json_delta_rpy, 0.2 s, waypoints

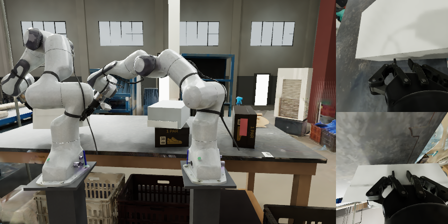R 458 418 138, -14 60 -79, -97 6 22, 44. L 479 646 133, 23 -54 -81, -95 4 -30, 44. Camera -883 -130 437, 98 -2 -19, -2 -100 0

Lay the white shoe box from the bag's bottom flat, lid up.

{"right": {"position": {"x": 0.9, "y": 52.2, "z": -14.5}, "rotation": {"roll": 0.1, "pitch": -12.4, "yaw": -4.0}, "grip": 0.49}, "left": {"position": {"x": 2.6, "y": -45.6, "z": -32.3}, "rotation": {"roll": -6.3, "pitch": -9.8, "yaw": -6.6}}}
